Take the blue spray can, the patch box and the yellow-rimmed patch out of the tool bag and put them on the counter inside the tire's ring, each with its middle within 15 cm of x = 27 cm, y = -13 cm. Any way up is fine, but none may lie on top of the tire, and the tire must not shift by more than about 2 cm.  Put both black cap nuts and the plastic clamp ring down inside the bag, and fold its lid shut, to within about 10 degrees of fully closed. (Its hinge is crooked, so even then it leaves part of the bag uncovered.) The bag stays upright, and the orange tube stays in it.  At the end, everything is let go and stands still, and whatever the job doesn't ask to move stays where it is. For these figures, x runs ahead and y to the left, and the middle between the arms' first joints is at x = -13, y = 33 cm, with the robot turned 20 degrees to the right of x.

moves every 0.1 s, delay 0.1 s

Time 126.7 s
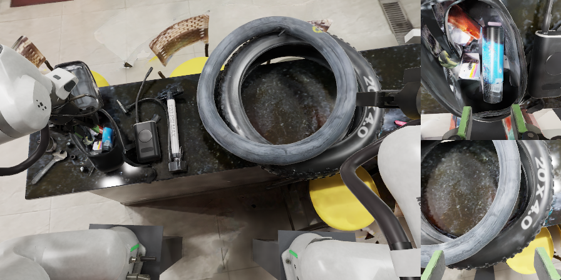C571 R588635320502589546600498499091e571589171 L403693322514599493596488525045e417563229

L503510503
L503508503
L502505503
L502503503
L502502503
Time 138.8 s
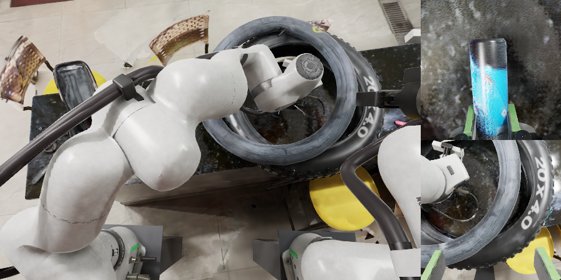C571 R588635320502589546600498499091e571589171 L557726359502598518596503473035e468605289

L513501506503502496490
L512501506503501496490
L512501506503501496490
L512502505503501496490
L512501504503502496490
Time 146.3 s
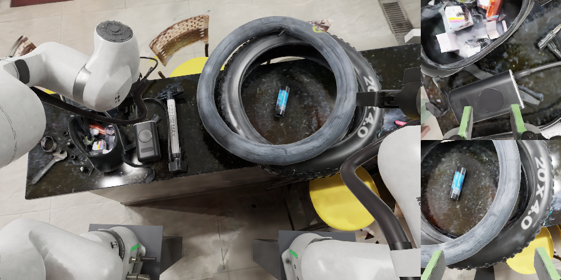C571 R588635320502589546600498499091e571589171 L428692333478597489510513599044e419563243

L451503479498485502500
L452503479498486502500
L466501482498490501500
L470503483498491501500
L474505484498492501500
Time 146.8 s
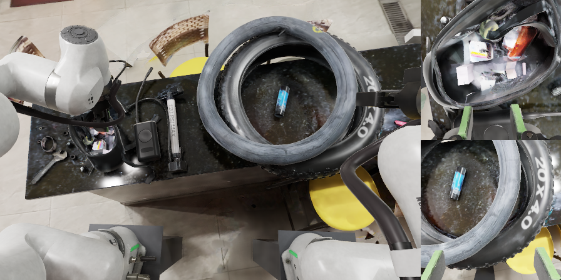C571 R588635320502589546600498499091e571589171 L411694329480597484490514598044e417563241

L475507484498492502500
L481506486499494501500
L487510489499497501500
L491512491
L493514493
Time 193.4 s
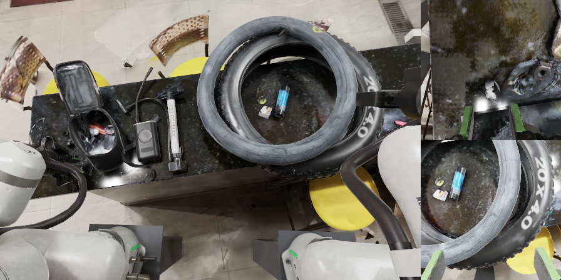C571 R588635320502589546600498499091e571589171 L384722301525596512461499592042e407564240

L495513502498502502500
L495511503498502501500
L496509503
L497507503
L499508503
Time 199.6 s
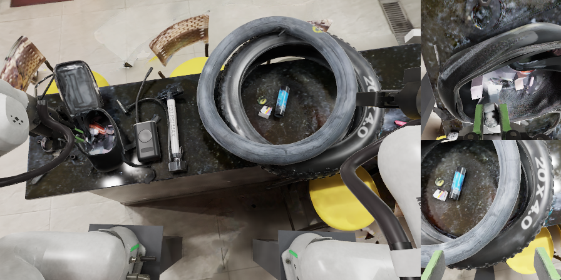C571 R588635320502589546600498499091e571589171 L395695320522598500482504598020e410564225

L517541519492506499490
L512548512495504499490
L508552508497503500490
L507550506
L505540504
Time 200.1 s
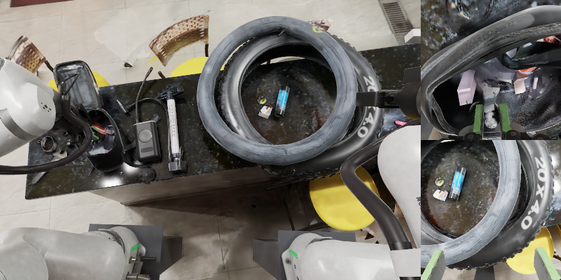C571 R588635320502589546600498499091e571589171 L402706324522597493487510599020e412564243

L505536503
L505532503
L504527503
L504526502
L504524502
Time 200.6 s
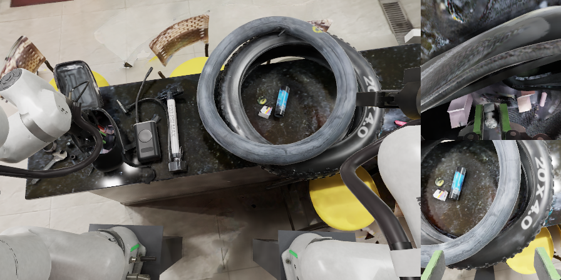C571 R588635320502589546600498499091e571589171 L403716324522597492487511599020e414565254

L504522502
L503519503
L503518503
L502518503
L502517503
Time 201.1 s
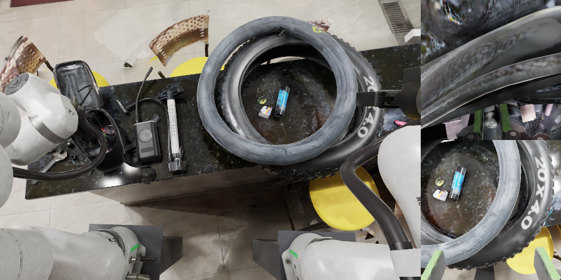C571 R588635320502589546600498499091e571589171 L404720323522597492488511599020e416566259

L502517503
L502517503
L502515503
L501513504
L501511504
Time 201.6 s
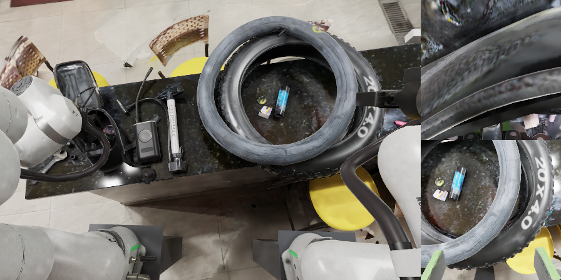C571 R588635320502589546600498499091e571589171 L405723323522597492488511599020e417567261

L501510504
L501509505
L501509505
L500508504
L500507504
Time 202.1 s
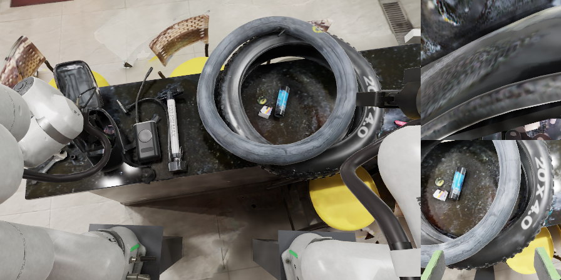C571 R588635320502589546600498499091e571589171 L405724323522597492488511599020e417567263

L499504503
L499501502
hold
L500498500
L501498499
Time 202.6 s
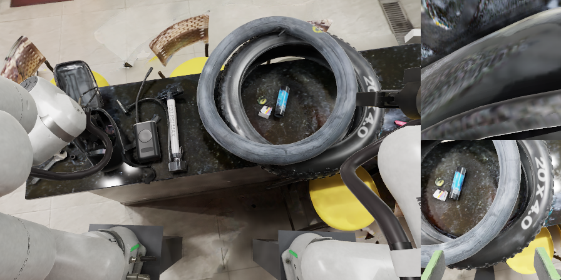C571 R588635320502589546600498499091e571589171 L405726324522597491489511599020e418568266

L501498498
L501498498
L501498498
L501498498
L501498498
L501498498
L501498498
L501498498
L501498498
L501498499
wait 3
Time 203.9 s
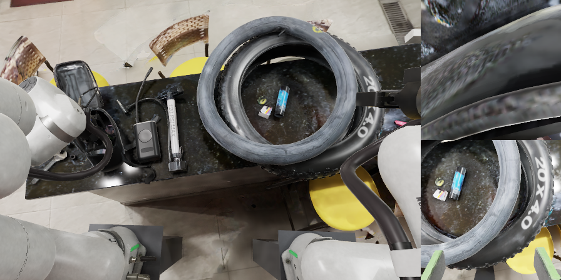C571 R588635320502589546600498499091e571589171 L405725324522597492489511599020e418568265

hold
hold
hold
L499500500500499500514
L499501500500499500510
L499500500500499500510
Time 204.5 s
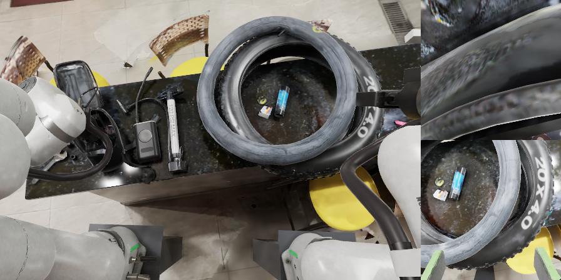C571 R588635320502589546600498499091e571589171 L405725324522597492489511599023e418568265

hold
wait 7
L497490501
L495479502
L492466502
L492455502
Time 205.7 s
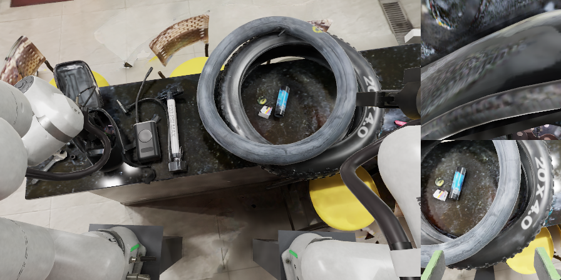C571 R588635320502589546600498499091e571589171 L403722325521597493487510599030e416567260

L493449501
L492447500
L488448500499499501500
L485450500499496504500
L475459498499494507500
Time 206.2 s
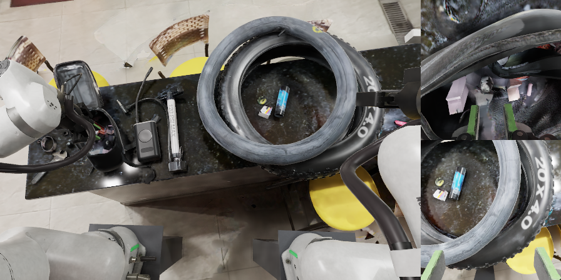C571 R588635320502589546600498499091e571589171 L400705327521598495485508599030e412564245

L467467496499492509500
L459479494499491509500
L455488493499491509500
L453495492499491510500
L451498492499492510500
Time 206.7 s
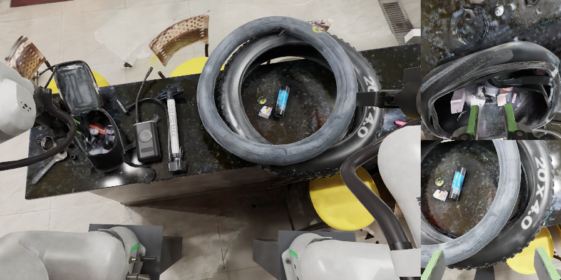C571 R588635320502589546600498499091e571589171 L386697325513599499473505596030e411563235

L451503495500491511500
L451508497500490512500
L464508499500493510500
L473519499499496507500
L480526500498499505500
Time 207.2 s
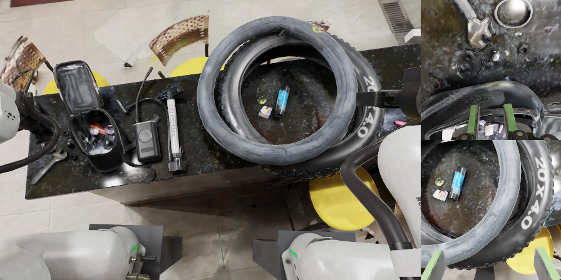C571 R588635320502589546600498499091e571589171 L373698323504600502462500592030e411563236

L482530500498500504500
L485525500498501504500
L489524501498502503500
L492521503498502502500
L494520503499502501500
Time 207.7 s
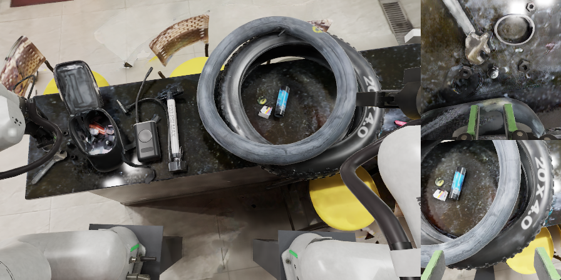C571 R588635320502589546600498499091e571589171 L369705322501600501460500592030e410564242

L495519503499502501500
L496518503499503501500
L497517503499503501500
L497516504499503501500
L497515504499503501500
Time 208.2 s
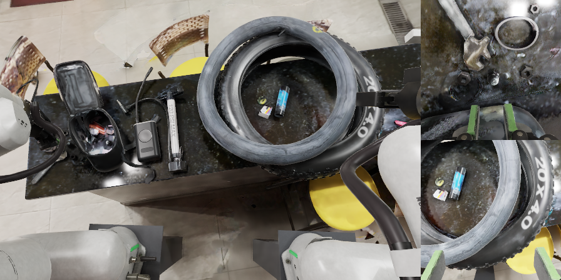C571 R588635320502589546600498499091e571589171 L369709322501600501460500592030e410564247

L497512503499503502500
L497510503499503502500
L497508503
L497506503
L497506503
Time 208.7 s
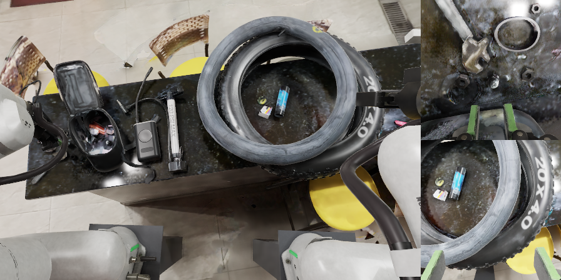C571 R588635320502589546600498499091e571589171 L369711323501600501460500592030e410565249

L497506503
L497505502
L497504502
L497502502
L497500502
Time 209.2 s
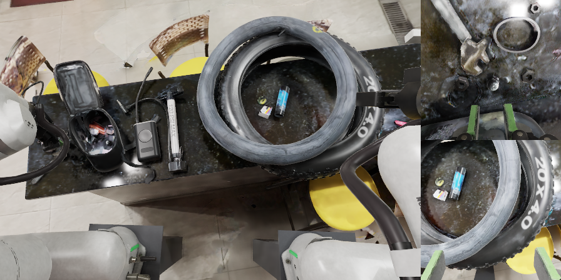C571 R588635320502589546600498499091e571589171 L368712323500600500462500593030e410565251

L498499502
L499498501
hold
hold
hold
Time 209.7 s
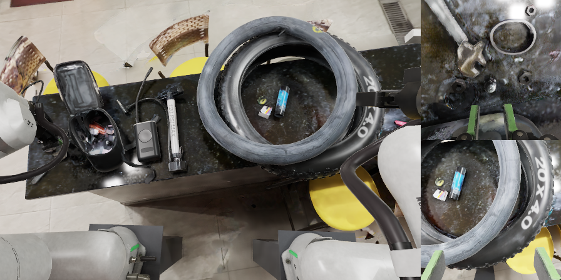C571 R588635320502589546600498499091e571589171 L368712323499600500462499593030e410565253

hold
L500509499501494496506
L499519500502489494506
L499526500502491495505
L497530501500495498500
L498528502
L499526504
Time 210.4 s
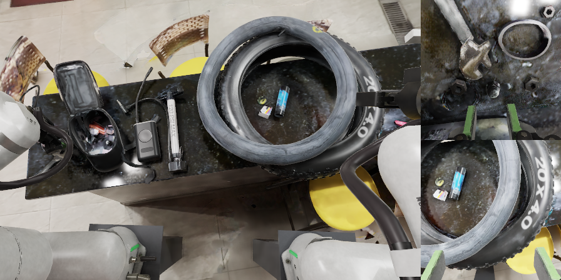C571 R588635320502589546600498499091e571589171 L368718323505600502454500589036e410567258

L500523505
L500520504
L500515503
L499513503
L499512502
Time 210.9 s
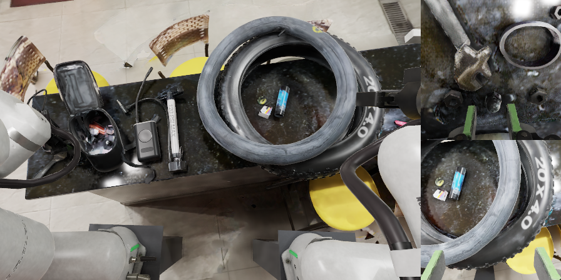C571 R588635320502589546600498499091e571589171 L368725323505600501454501589036e410570267

L499510502
L499510502
L499510502
L499510502
L499510501
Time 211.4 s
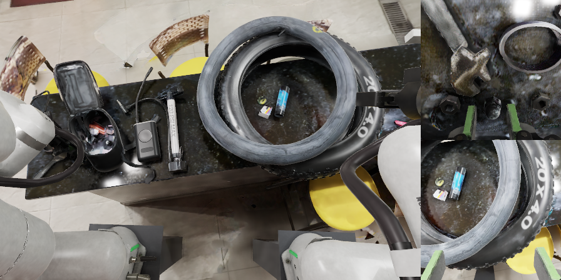C571 R588635320502589546600498499091e571589171 L368727323505600501455501589036e410571270

L499508501
L499506501
L499504502
L499502502
L499502501
